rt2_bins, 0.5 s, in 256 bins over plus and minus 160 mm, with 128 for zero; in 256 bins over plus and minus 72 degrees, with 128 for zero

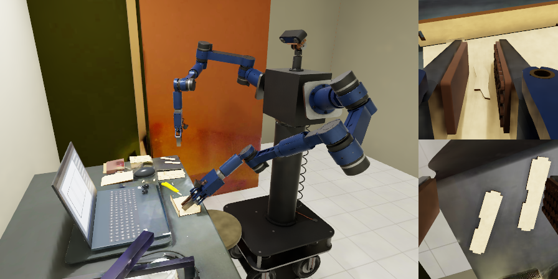R 503 -245 103, 0 1 -100, 34 94 1, 59. L 601 248 23, 76 -10 -65, -13 -99 0, 15. Camera 824 1152 641, -32 -88 -34, -94 34 0

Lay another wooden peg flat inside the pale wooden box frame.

0 128 128 128 128 128 128 51 137 91 160 128 130 115 187
